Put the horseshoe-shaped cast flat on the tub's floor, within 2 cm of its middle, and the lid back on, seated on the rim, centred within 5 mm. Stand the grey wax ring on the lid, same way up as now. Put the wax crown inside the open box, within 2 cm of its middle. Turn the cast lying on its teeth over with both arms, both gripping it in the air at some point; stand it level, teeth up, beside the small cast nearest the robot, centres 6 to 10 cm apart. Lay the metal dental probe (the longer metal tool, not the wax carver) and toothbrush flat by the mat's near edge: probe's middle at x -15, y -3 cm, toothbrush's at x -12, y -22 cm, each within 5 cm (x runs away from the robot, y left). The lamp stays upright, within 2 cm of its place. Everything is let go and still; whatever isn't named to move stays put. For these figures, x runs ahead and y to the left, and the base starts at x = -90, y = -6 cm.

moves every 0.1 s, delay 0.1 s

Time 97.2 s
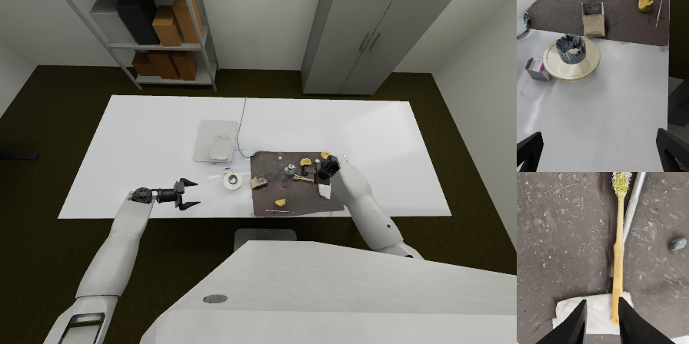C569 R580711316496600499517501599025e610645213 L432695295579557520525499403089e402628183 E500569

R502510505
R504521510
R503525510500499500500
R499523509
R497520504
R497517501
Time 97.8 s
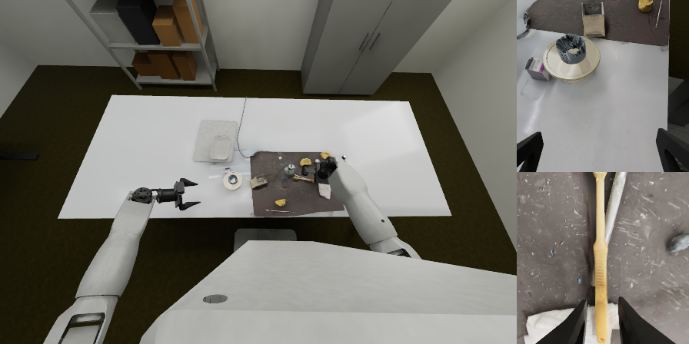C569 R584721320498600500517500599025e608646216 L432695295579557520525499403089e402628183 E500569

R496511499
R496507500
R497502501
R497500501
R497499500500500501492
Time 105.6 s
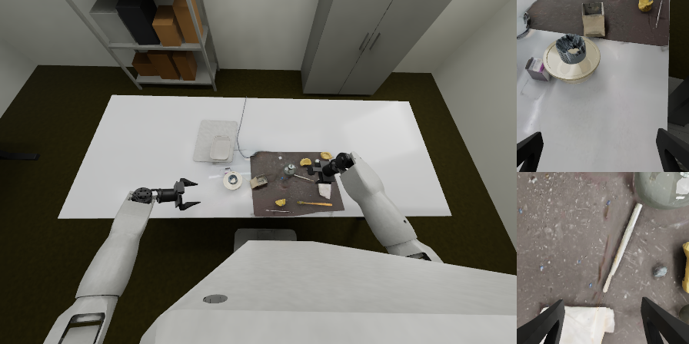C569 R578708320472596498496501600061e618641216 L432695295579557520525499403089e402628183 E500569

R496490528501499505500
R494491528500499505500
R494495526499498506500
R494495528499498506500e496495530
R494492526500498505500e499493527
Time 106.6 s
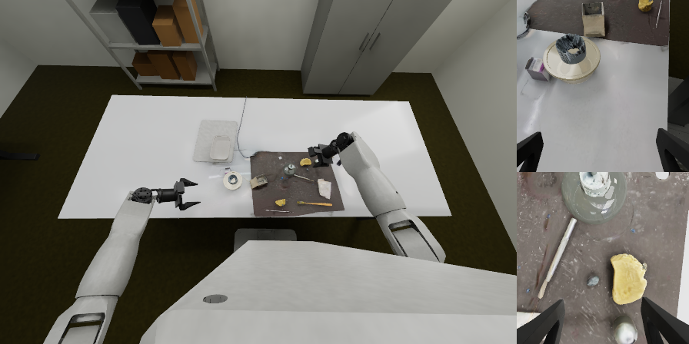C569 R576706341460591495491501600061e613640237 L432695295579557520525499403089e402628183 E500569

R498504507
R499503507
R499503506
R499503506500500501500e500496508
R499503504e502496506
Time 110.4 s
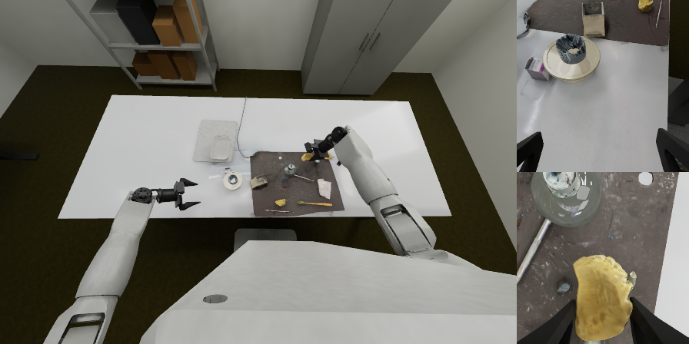C569 R574709350459591493484500599042e609638248 L432695295579557520525499403089e402628183 E500569

R500502497
R500501498
hold
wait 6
R501486491495503505490
R502473483490506509490
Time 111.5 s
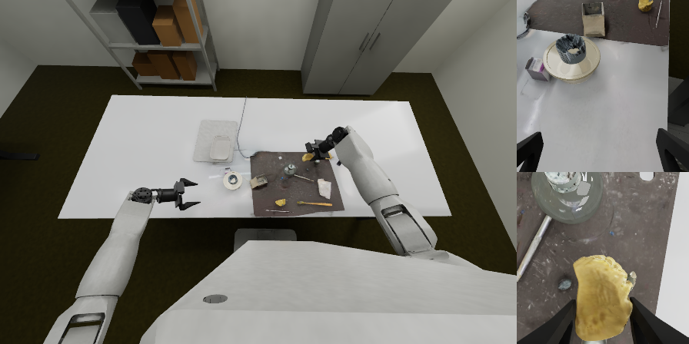C569 R574709349457590492485502599042e610638247 L432695295579557520525499403089e402628183 E500569

R503479485492505506490
R503482484492505506490
R497478478489507509490e518495488
R492482476487508511490e518495489
R498489480487508509490
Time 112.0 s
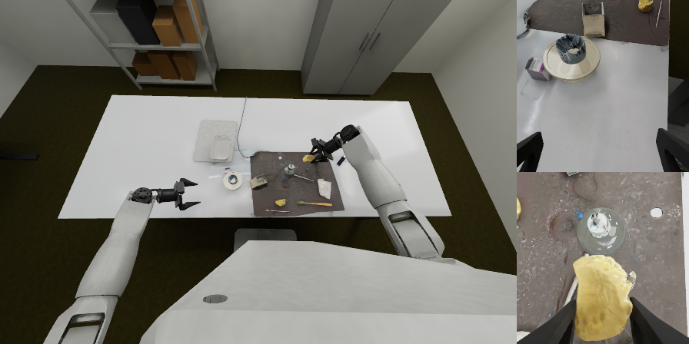C569 R571697340441579483495518598042e613638243 L432695295579557520525499403089e402628183 E500569

R495492483487509509490
R487494481486508510490
R481497478486508512490e507499490
R478498478487508512490e509498489
R489500481488506508490 L515497499504501496500
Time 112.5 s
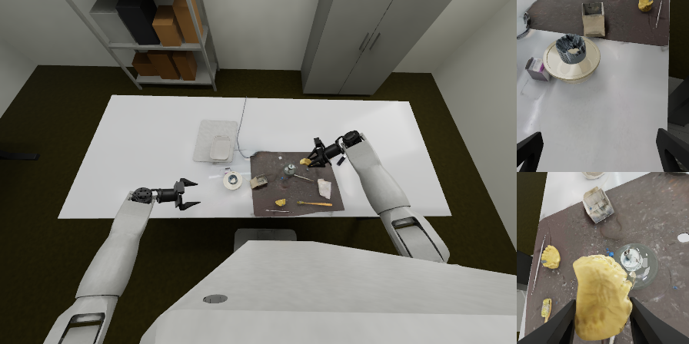C569 R563693331423560477504540591042e615639238 L432695295579557520525499403089e403629183 E500569

R496498487491506506490 L530495498507501492500
R491496488492505506490e507498493 L539494498508500490500
R492498491494503505490e511495496 L531497498505500493500
R493499489494502504490 L529496497505500493500
R495496492493505505490 L532495498507500492500
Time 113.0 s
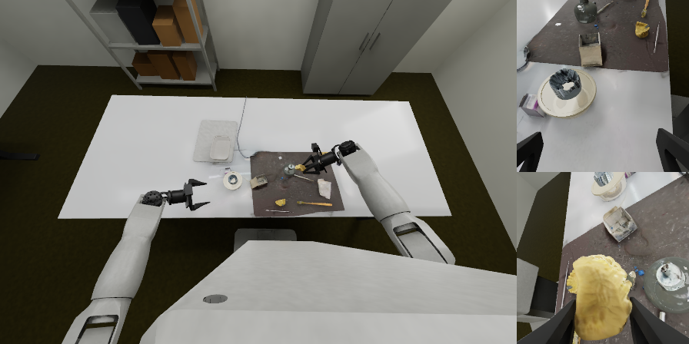C569 R558693324415547476506555584042e617639234 L445693295586546523523506403089e409632180 E500569

R493496490492506507490 L537494498508500491500
R492500489494503505490e507497493 L529496497505500493500
R488500487494502505490e508496494 L529496497505500493500
R492498488493504505490 L532495498507500492500
R496493493493506506490 L537493499508500491500
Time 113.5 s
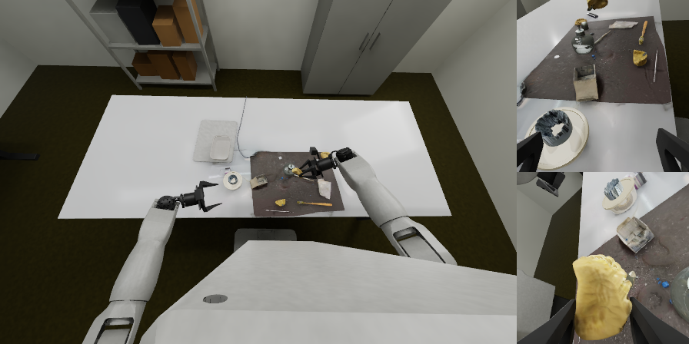C569 R553692319409535478506565576042e618639230 L459691294591532527524515404089e417636178 E500569

R494497492494504504490 L530495498505501493500
R490500488494503505490e503499492 L529495499505500493500
R486498487493504507490e503499490 L531494500507500492500
R490497487492504507490 L536493500508500490500
R496498491494503504490 L530495499505500493500
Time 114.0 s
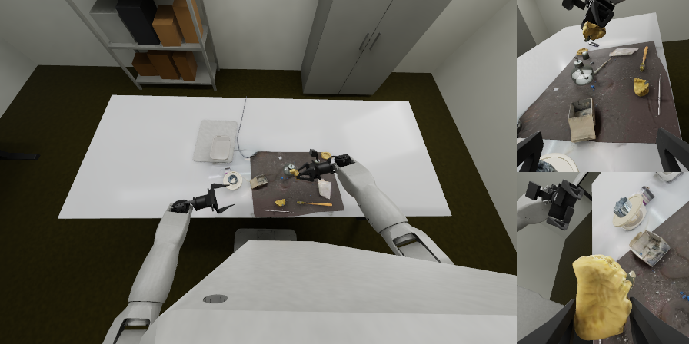C569 R549691316404523482505574567042e618640226 L475689292594516528525522406089e426639176 E500569

R493498491494504505490 L527496500505500493500
R488496489493505507490 L530494500507500492500
R486495487492505508490e496502485 L535494501508500491500
R490499488494503505490e501500490 L530495499505500493500
R492499488494503504490 L528496501505499493500
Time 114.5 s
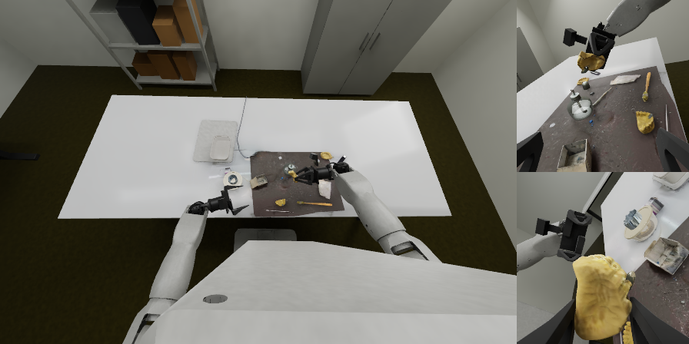C569 R545690312401511489503582558042e616642219 L491687291596500528527529408089e436643176 E500569

R492496490493505506490 L530496503506499492500
R489495489492505508490 L535496504507500491500
R488498489494503505490 L528495502505500494500
R486499486493503506490 L524498505
R487496487492505508490e494502483 L523500507
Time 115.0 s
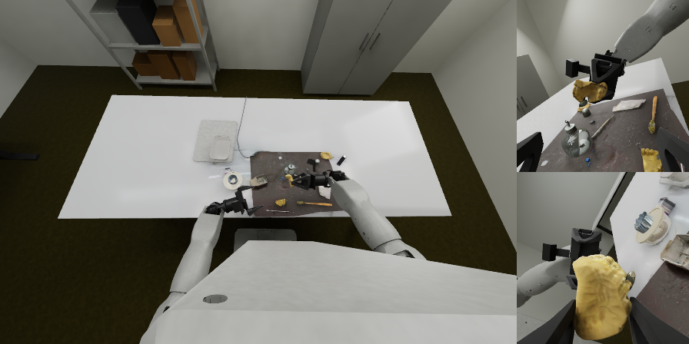C569 R541689307400502495499588548042e613644213 L506686291595487527530534411089e447646178 E500569

R488495488492506508490e494501483 L525499507
R493499490495502504490 L517497506
R493498492496501503490 L514499504
R494496495496502504490 L512502504
R494495495497503504490 L512501505
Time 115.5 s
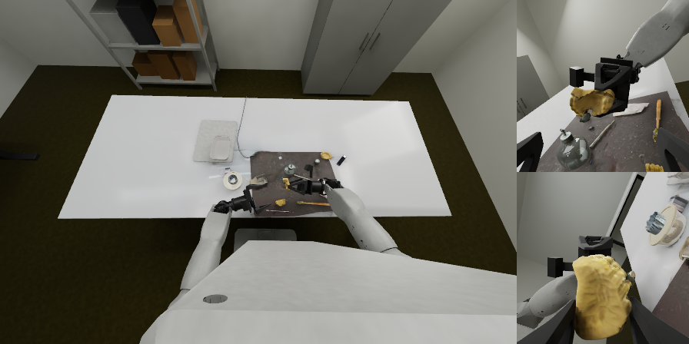C569 R537689303400493502494592538042e610645206 L514686292595487527530534411089e453647180 E500569

R494497493497502503490 L510499506
R494499493497502503490e502498494 L510499504
R496497496498502503490e504497497 L509500503
R497497496498501502490 L508500503
R499497498498501502490 L508500503
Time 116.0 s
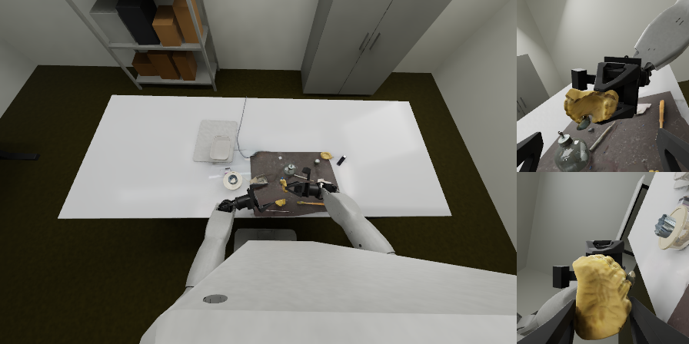C569 R533688300401487507490594533042e609645203 L518687294595487528531534411089e457648181 E500569

R499497498 L508499503
R498498497 L506499502
R499499498 L503499501
R499498500
R499497500
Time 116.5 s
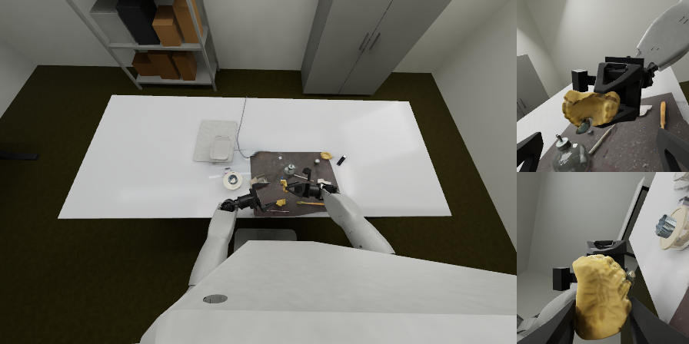C569 R533688300401486508489594532042e609645202 L521687295595487528531534411089e458648182 E500569

R499497500
R499498500
R500498500
Re505497501
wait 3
R502499501
hold
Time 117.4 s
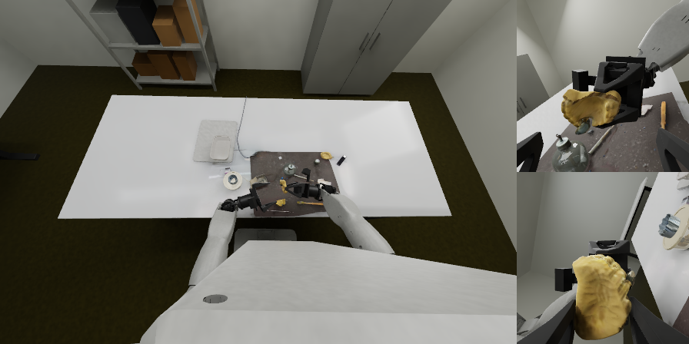C569 R533687300401485508488594532042e609645202 L521687295595487528531534411089e458648182 E500569

hold
hold
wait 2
L507496505
L514493510
L513492508
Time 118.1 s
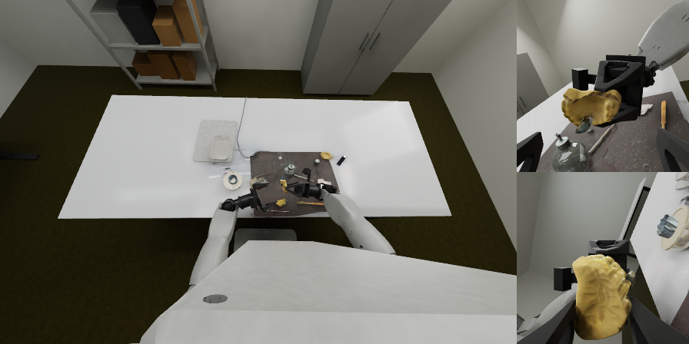C569 R533688300401486508489594532042e609645203 L522687296595487528531534411089e459648182 E500569

L512493507501500499495
L510496506501500500495
L510496505e498500505
L510496505e496500506
L508499502
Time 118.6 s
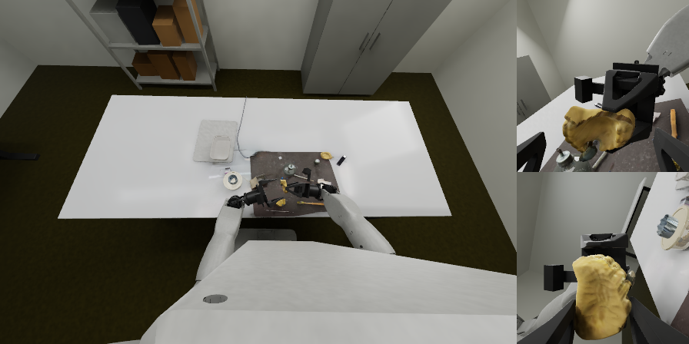C569 R533688300401486508489594532042e609645203 L529685299595486528531534411084e463649185 E500569

L503501503
L504500503
L504498503
L504498503e495500504
L504499503e494500504
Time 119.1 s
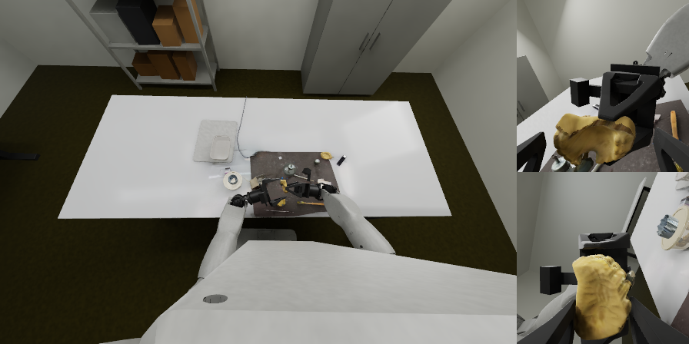C569 R533687300401486508489594532042e609645203 L532685300595486528531535412084e463649186 E500569

L502500501
hold
L498499501500500500460
L498499500500500500460
L498500499500501501460
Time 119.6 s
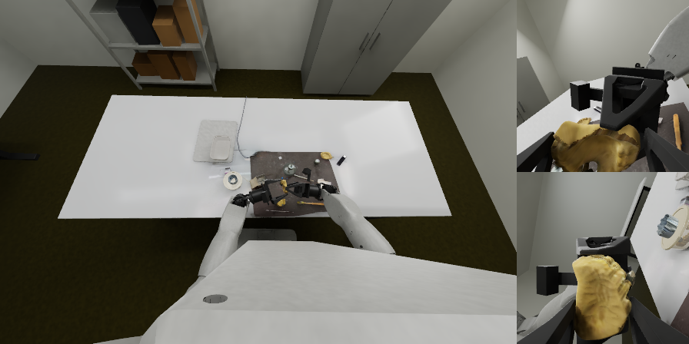C569 R533688300401486508489594532042e609645203 L534684301595486528531534412067e462649187 E500569

L499500498500501501460
L499500498500501501460
L500500499500501500460
hold
hold
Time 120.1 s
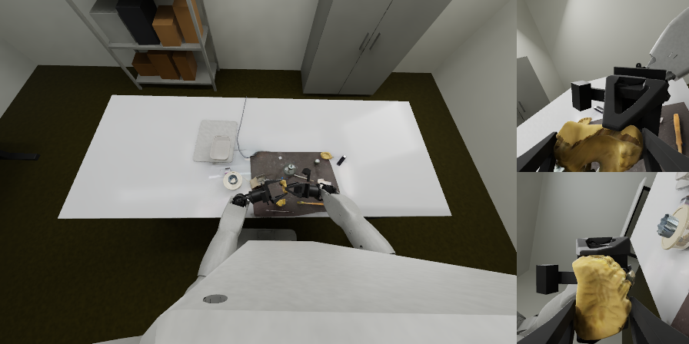C569 R533688300401486508489594532042e609645202 L534684301595486528531534411065e462649187 E500569

hold
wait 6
R500499500500501500524
R500498500500501500524
R500499500500500500522
R498502499 L500496503
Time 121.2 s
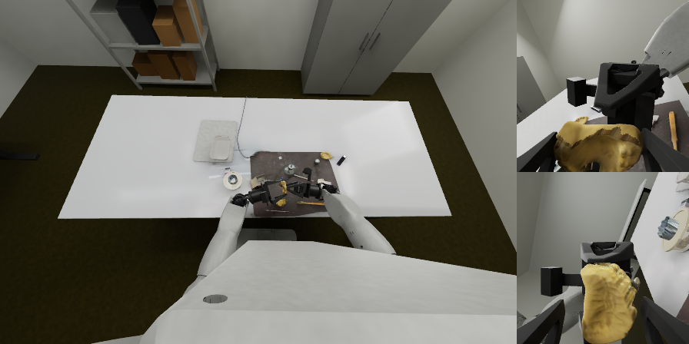C569 R534687300401485508489594533063e609645202 L533686300596487526529534411065e461650188 E500569

R498501499 L500496502
L500496502
L500497501
L500497501
hold
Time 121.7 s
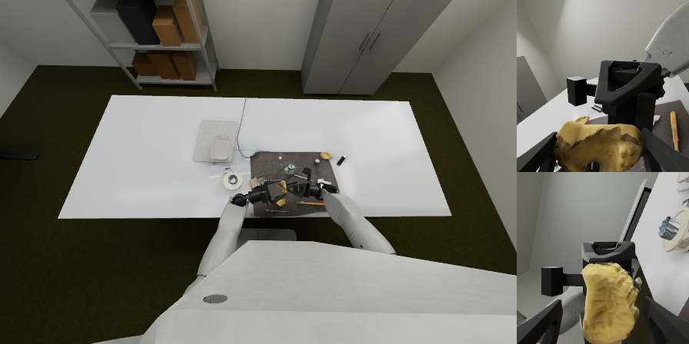C569 R533687300401485508488594533065e610645203 L533685300595486527530534411065e461650188 E500569

R513500504
R525499509
R532500512501500499500 L495502498497499508490
R534499514502500497500 L491504496495498516490
R528499511507496493500e527487518 L487502495495498518490
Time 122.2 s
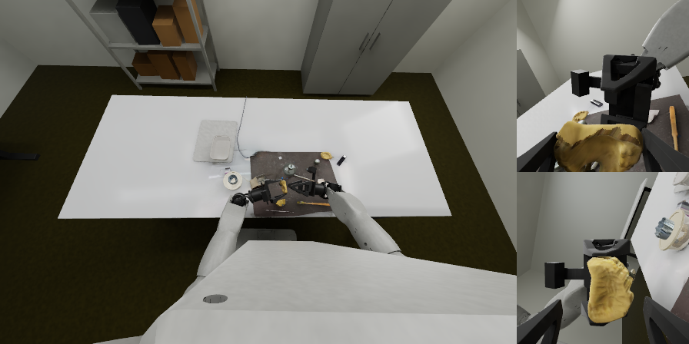C569 R541687302401485507489594533065e614643205 L533686301596495528528535410065e460649187 E500569

R523499508512494489500e529484520 L487505492494499518490e484493483
R524499509514493487500 L487506493494499519490e483494486
R525497510514493487500 L486505494494498519490
R523497508514492488500 L488503493494499518490
R521496507514492488500 L490503492494499517490
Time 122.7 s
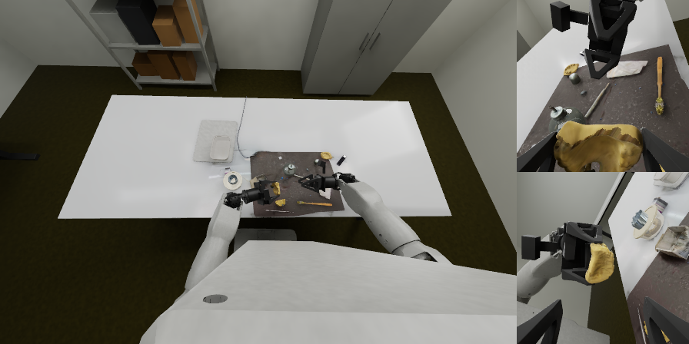C569 R553688306400505496502587550065e626637213 L525689299590530530519534408065e455647180 E500569

R521498507513493488500 L490504492494499518490
R521497508513493488500 L489505493494499519490
R521498508514493487500 L492505493494500518490
R521498507514493487500 L493506494494500518490
R522497507514493488500 L492508496494499518490
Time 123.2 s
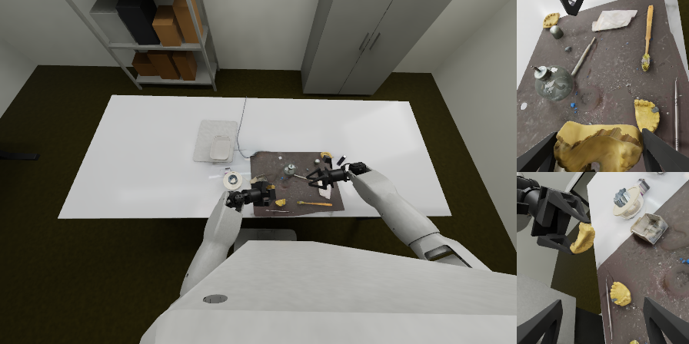C569 R562689309405528487512571569065e635631218 L520693296574562527512528405065e452646177 E500569

R522498507513493488500 L493509497494499518490e489501511
R521498507513493488500 L494511499494499518490e490503516
R521498507513493488500 L493514500495500519490
R522497507513492488500 L495516502495499519490
R522498507514492487500 L499518501494499518490
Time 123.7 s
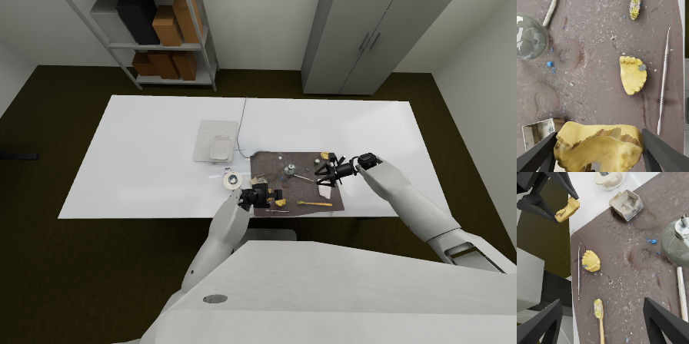C569 R573689312416552485515550585065e643623221 L516700294547585521505521402065e449647183 E500569

R521497508514493487500 L499519501493499518490
R521497506513493488500 L499518503494499518490
R521498505513493488500 L500517504495499518490
R521498506513493488500 L500518503494499518490
R521498506513492488500 L500519503494498517490
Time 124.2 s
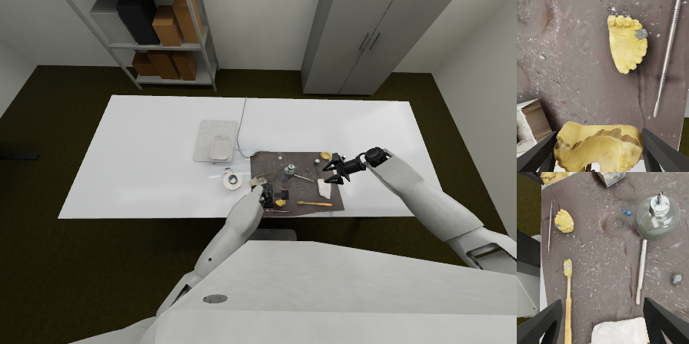C569 R583690315432572490513525596065e650616222 L515711293515598512501512401065e451650193 E500569

R520498506512493489500 L500518504495498514490
R513497504507496493500 L501511504497499508490
R510497502505497495500 L501509502499500503490e517500499
R508499502506496495500 L500510500e518499492
R507499501505496495500 L503511497
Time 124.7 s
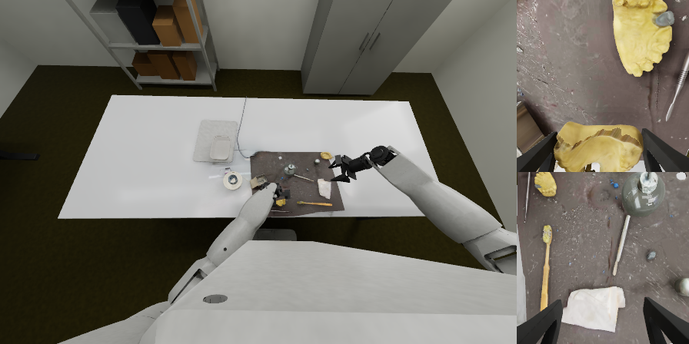C569 R590690317444583497506508599065e654611221 L514718296498600508501508400065e456652201 E500569

R507499501504498496500 L504511493
R506498501504498497500 L501509496
R506498501503498497500 L500508499
R505499500502498497500 L501505499
R502499499 L502504498
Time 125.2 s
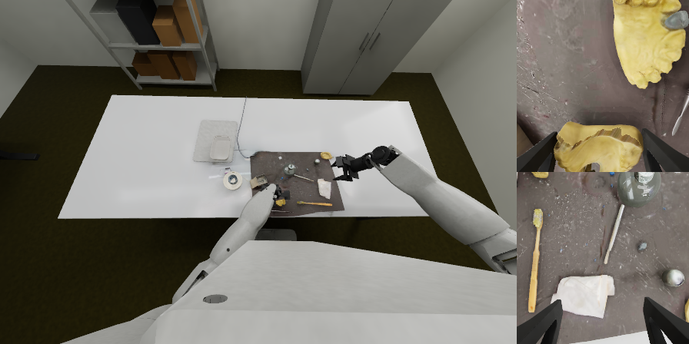C569 R593689319449586501503501600065e656609221 L515723295498600508501508400065e459652200 E500569

Re499500499 L501503499e494499505
L501504499
L499503499
L498500502
L499499502e505499498
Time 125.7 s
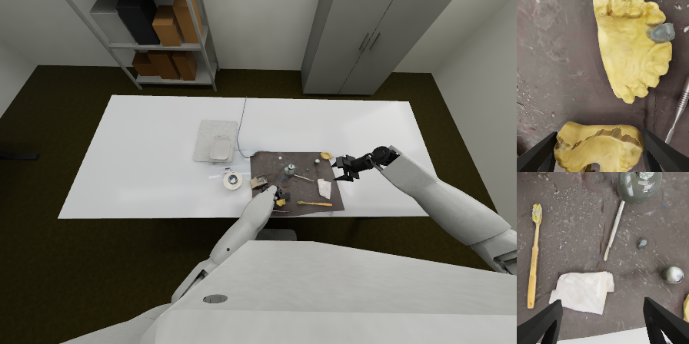C569 R594690318450587501502500600065e656609221 L516725293499600506501506400065e459652200 E500569

L499500501500500500516e505499497
L500500499500500500516
L501499498499500500514
hold
hold
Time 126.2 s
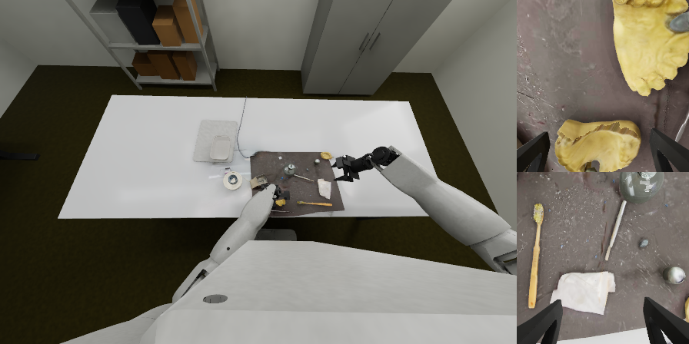C569 R594690318450587501502500600065e656609221 L515724295498600507502507400079e459652200 E500569

hold
hold
hold
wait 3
R496506506499504497484 L500484500
R491513511499507494484 L499469500
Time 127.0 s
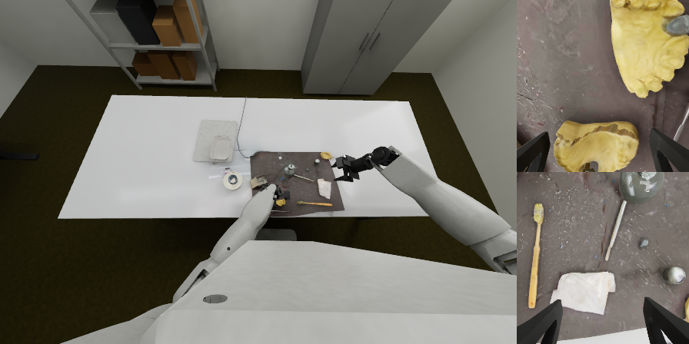C569 R594690318451587501503501600061e656609221 L515724294498600506501506400079e459652200 E500569

R485514514500508494492 L499461503
R482516516500509493484 L486470501502499496500e491497487
R484519518500511492484 L474477499501499492500e486495480
R486513515500508495493 L475487495500498494500
R486510512499506496500 L474493492499499495507
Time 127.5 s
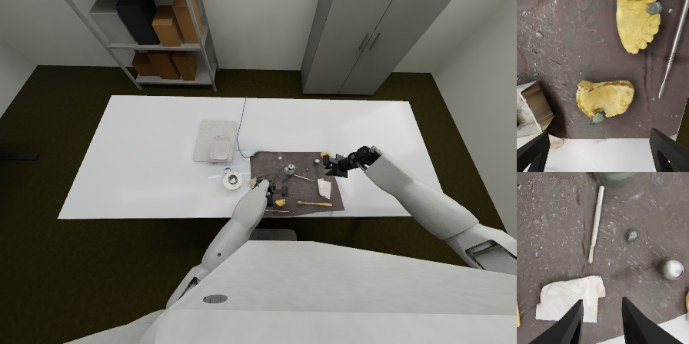C569 R588699324463593506518501598031e649617225 L509709295505600507503507400079e455651196 E500569

R489512513498507494500 L471493493499499492507
R490513516499509493500 L464491495501498490500
R489507511500505496500 L471496497501498495500
R488508509499505497500 L476496493499499495505e478493489
R491512511498507495500 L476492494499499491505e477492488
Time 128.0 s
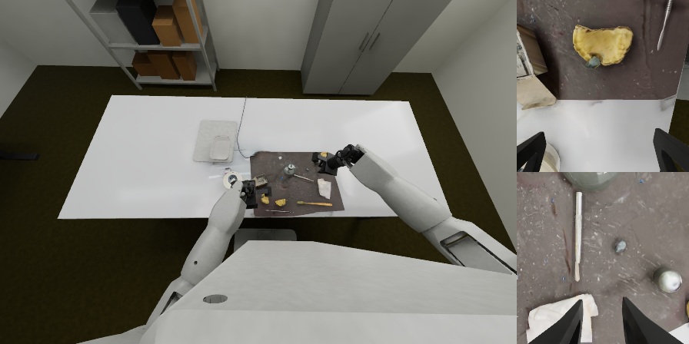C569 R583705329473596507528501596031e641624230 L496707293518598505507504400086e446648189 E500569

R491515514498508493500 L462490498501498491500
R489508511500505496500 L468496499501498496500
R488508510 L478496493500499494500
R491514510 L478492493500499490500
R494518512 L463491495501497491500
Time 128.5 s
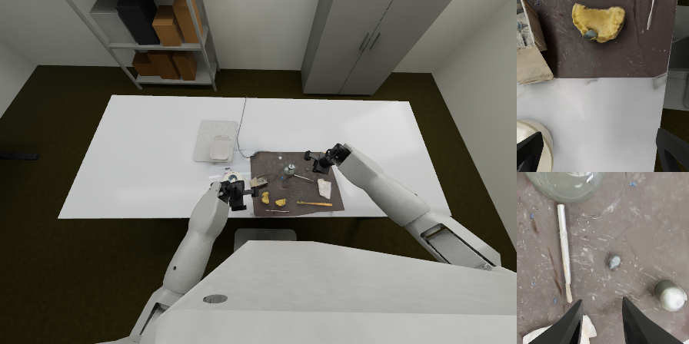C569 R579711333480598507536501593031e634628235 L484703291533594505509502400089e438646184 E500569

R493510509 L472495498501498496500
R493502504 L478495495500499494500e484492492
R498498502 L476492494500500491500e483491491
R500498502e496502498 L463492497501498492500
R501498502e496503498 L470496497500498496500
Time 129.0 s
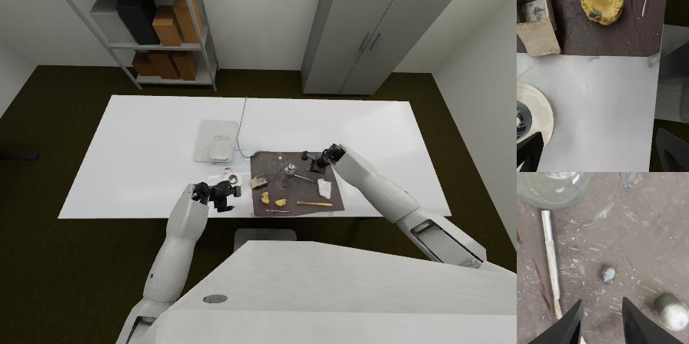C569 R578716335481598507536501593031e630630237 L469699291546589508512502401089e432642179 E500569

L483497495500499495500
R497501498 L488496495500500494500
R498500498 L482496497500499496500
L483497498500499497500
L489496497499499497500
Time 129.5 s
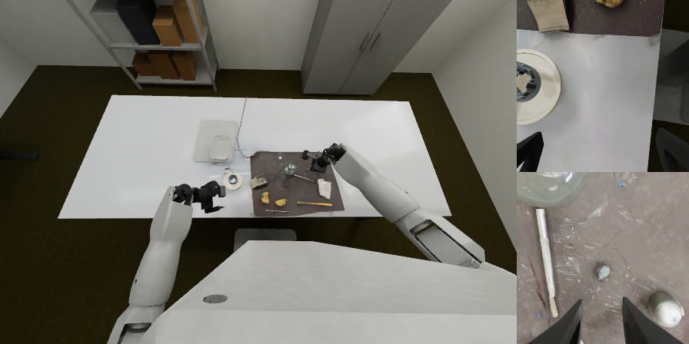C569 R578715336481598507537500593031e630631237 L459698290552585509514502401089e428640177 E500569

L491498497499499498500e491495498
L492498499500499498500e490495499
L491498499
L490497500500500498500
L491497500
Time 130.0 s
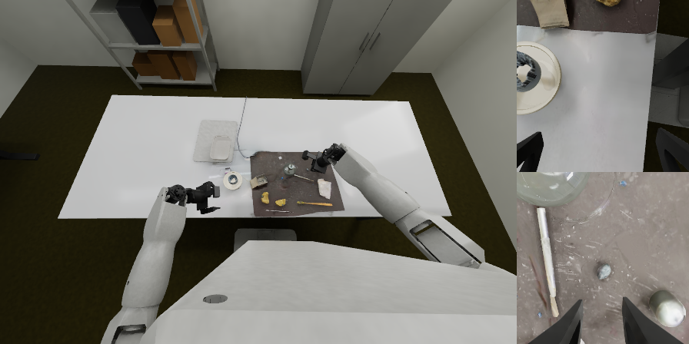C569 R578716336481598507537500593031e629631236 L455697289556583509515500401089e425639177 E500569

Re496503498 L494498500
Re496503498 L498498500
L500498500
L500498499
hold
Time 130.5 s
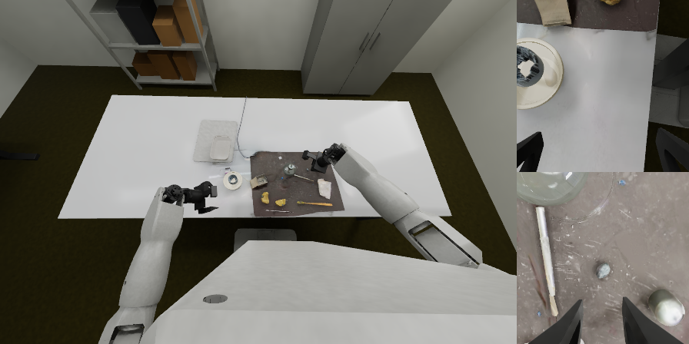C569 R578716336481598507537500593031e629632236 L453697289556582509515500401089e424639177 E500569

R501498502
hold
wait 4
R494511502
R488522505
R489525505
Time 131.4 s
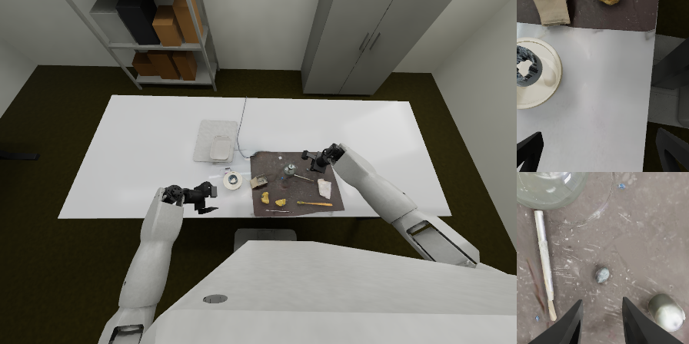C569 R578718337481598508537500593031e627633236 L453697289557582508515500401089e424639177 E500569

R491521501
R498512502
R502507503
R503502503
R502500503
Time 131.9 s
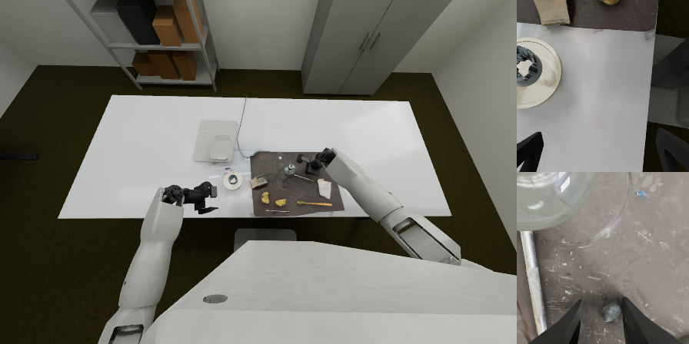C569 R574727336480598506536501593031e621636238 L453697289557582508515500401089e424639177 E500569

R503500502500500499495
R503499503500500499495
R504499503501500499490
R503499503501500500490
R501499500500500500490
